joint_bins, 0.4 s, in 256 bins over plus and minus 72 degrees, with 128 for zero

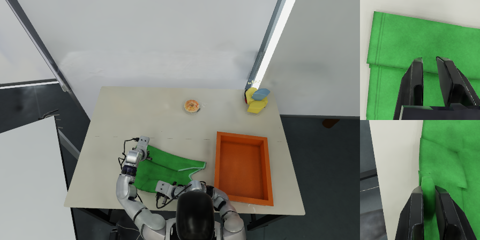R joints -60 -1 46 -16 73 78 -32, 189 154 76, 19 71 -68, 97 -24 2, 12. L joints -67 59 -35 28 -62 72 -9, 393 248 69, 51 -14 -85, -23 -97 2, 15. Camera -82 47 1122, 55 2 -84, 5 -100 0

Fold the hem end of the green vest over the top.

127 127 129 129 130 126 128 0 132 116 124 140 134 116 128 42
